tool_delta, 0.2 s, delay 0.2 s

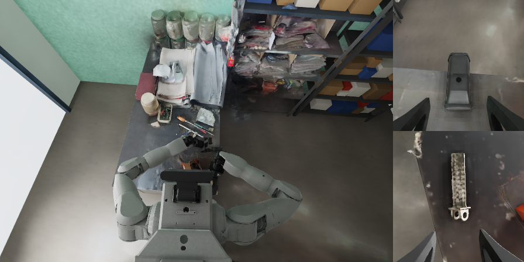R 146 1308 284, -9 95 -29, -95 0 31, 45. L 128 1306 486, 82 58 0, 0 0 -100, 59. Camera 1373, 1 90 43, 100 -1 0

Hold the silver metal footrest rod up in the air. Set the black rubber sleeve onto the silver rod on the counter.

R502501503501500498500 L500500500500500500501
